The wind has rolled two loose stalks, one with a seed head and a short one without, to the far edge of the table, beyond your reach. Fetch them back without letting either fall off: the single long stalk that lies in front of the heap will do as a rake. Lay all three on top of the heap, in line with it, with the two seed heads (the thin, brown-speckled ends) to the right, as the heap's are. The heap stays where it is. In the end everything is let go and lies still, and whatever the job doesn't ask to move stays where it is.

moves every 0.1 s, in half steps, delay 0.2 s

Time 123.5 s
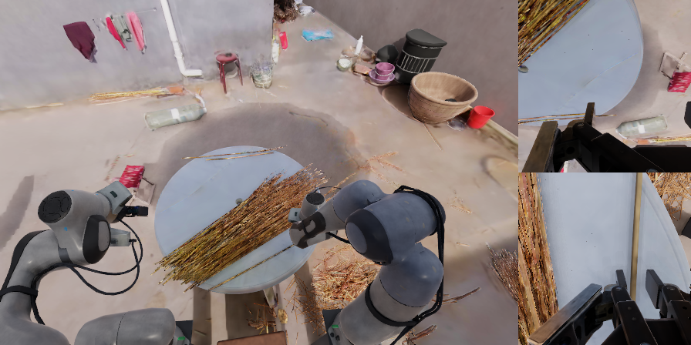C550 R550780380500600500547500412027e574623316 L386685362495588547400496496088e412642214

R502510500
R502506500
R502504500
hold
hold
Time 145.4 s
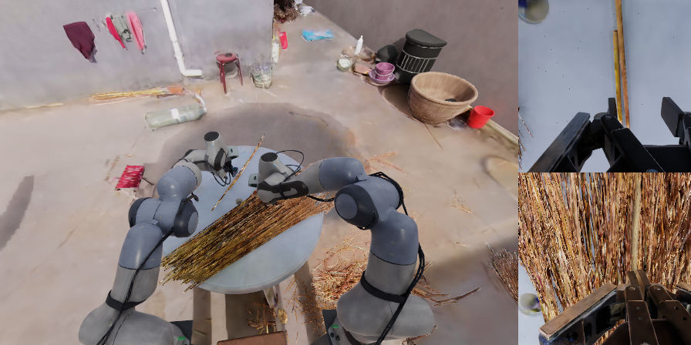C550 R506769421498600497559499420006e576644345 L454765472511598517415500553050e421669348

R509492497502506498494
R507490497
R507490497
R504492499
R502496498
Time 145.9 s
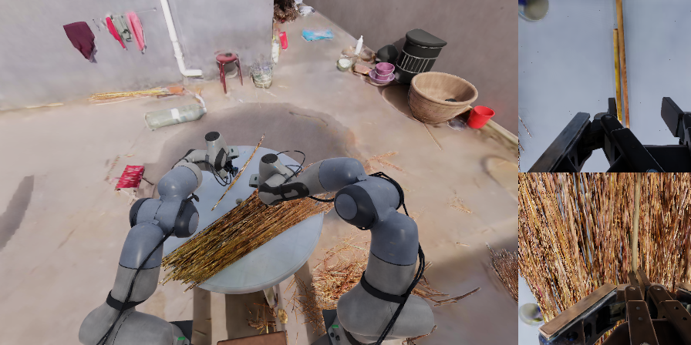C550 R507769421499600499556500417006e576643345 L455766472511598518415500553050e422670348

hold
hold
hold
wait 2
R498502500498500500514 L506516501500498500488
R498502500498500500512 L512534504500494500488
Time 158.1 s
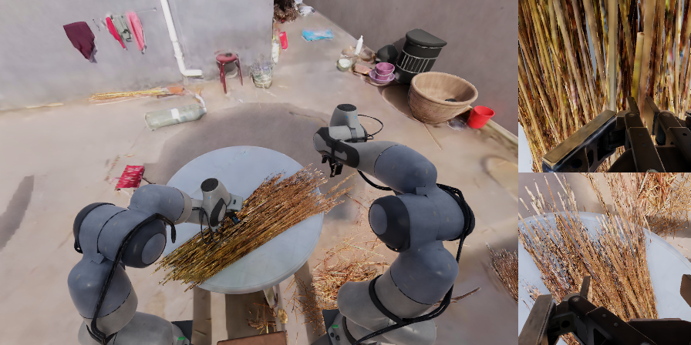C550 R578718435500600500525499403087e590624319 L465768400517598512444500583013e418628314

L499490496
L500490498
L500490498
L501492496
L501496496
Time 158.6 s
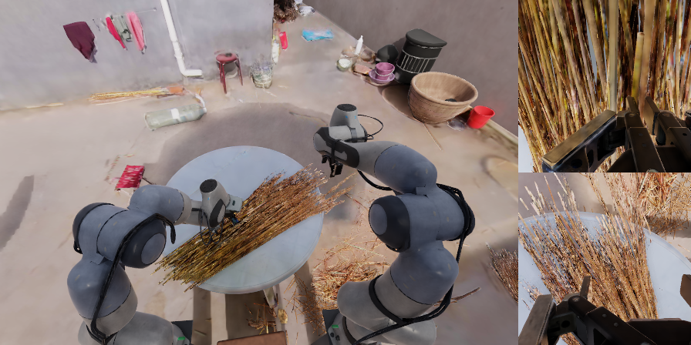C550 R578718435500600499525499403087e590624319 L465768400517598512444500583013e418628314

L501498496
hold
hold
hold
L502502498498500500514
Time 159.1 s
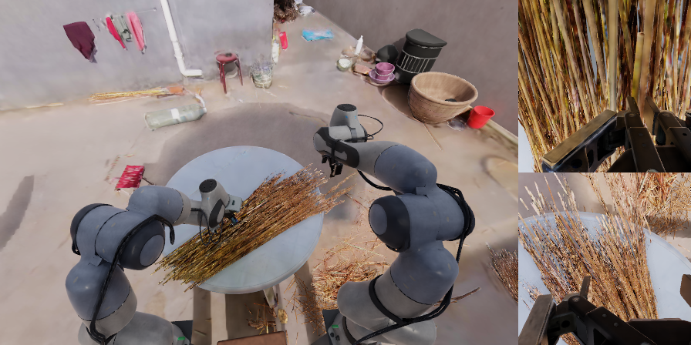C550 R578718435500600500525499403087e590624319 L464767399517598512444499583013e418627313

L502502500498500500505
L502500500500500500505
hold
hold
hold
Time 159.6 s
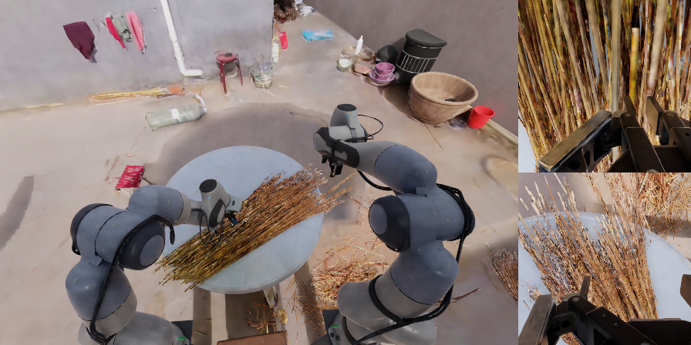C550 R578718435500600500525499403087e590624319 L465767399517598512444500583019e418627313

hold
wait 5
L500500502500500500506
L500500502500500500506
L500500502500500500505
hold
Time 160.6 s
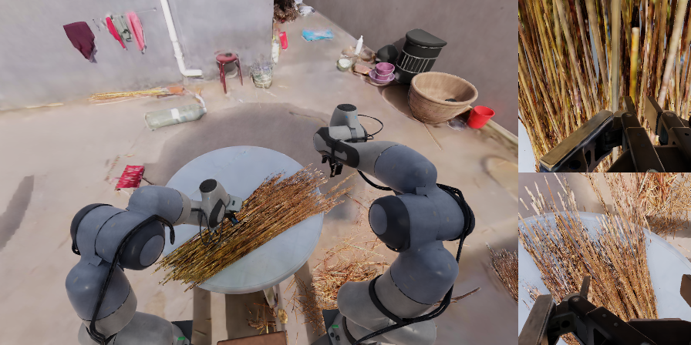C550 R578718435500600500525499403087e590624319 L465767399517598512444500583021e418627313

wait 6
L500482500
L500464500
L492426501
L486392500
L457376504500500500525
L432370506500500500525
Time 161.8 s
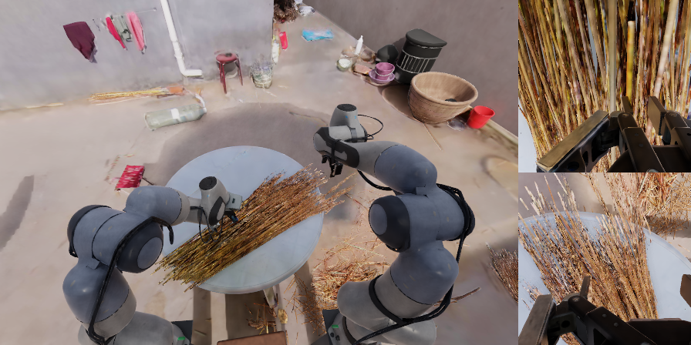C550 R578718435500600500525499403087e590624319 L465762400517598512444500583024e417626310

L403386510500500500540
L385404513498500500532
L378418516498500500539
L378424518498500500526
L388428519500500498518
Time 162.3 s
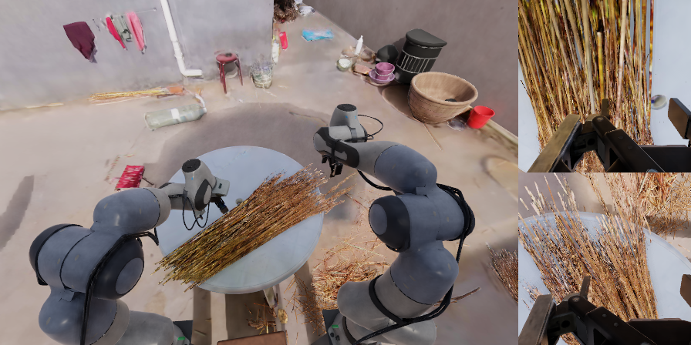C550 R578718435500600500525499403087e590624319 L451740402517598512444499583066e412619295

L396430521
L419444516
L438458511
L467478507
L485492504
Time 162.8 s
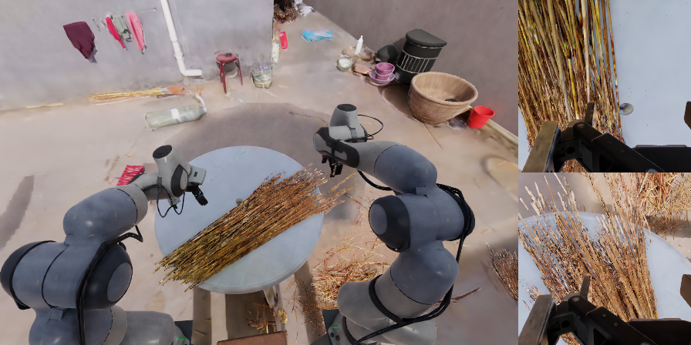C550 R578718435500600500525500403087e590624319 L429726406516598513443499582088e409617288

L496500501
hold
hold
hold
hold
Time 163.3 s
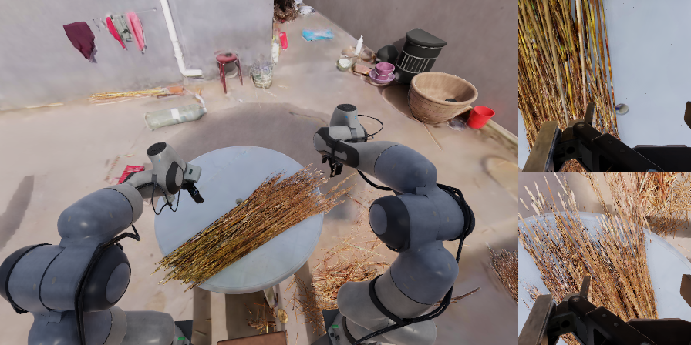C550 R578718435500600500525500403087e590624319 L428725406517598513443499582088e408617287

hold
hold
hold
hold
hold
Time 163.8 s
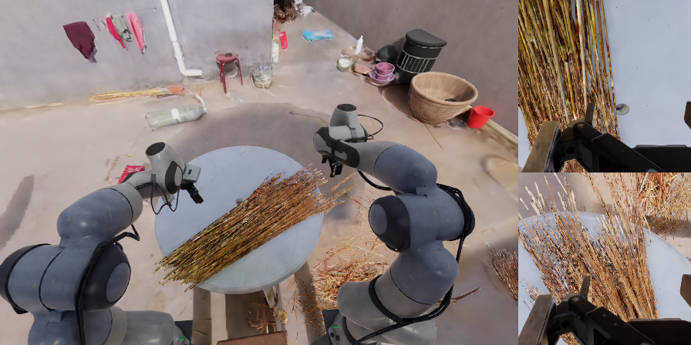C550 R578718435500600500525500403087e590624319 L428725406517598512444500583088e408617287

hold
hold
hold
hold
hold
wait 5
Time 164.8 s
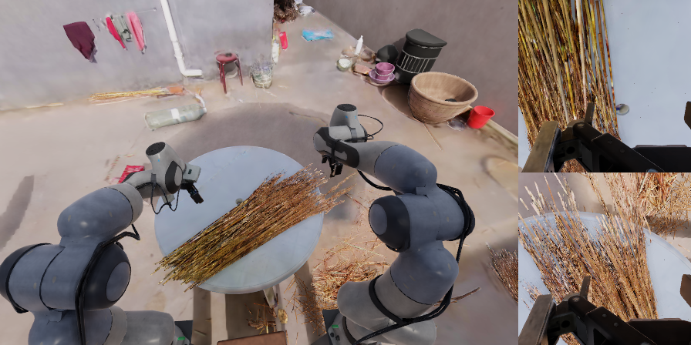C550 R578718435500600500525500403087e590624319 L428725407517598512444500583088e408617288

done
